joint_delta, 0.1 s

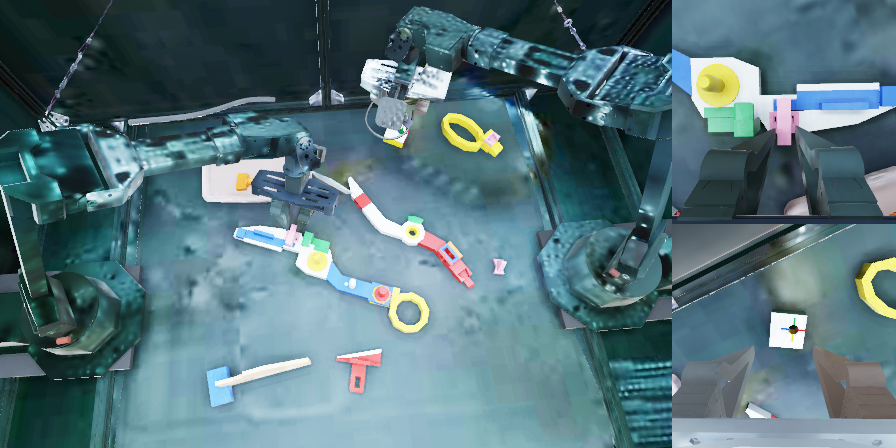R joints -46 27 -11 -1 74 -112, 344 -138 93, 1 -2 -100, -40 -92 1, 55. L joints 28 29 0 -14 75 -37, 137 87 43, -31 12 -94, 38 92 -1, 19. Camera -168 27 795, 37 -3 -93, -9 -100 -1

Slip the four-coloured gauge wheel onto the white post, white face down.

R488542437508514521501 L501498501499499498499
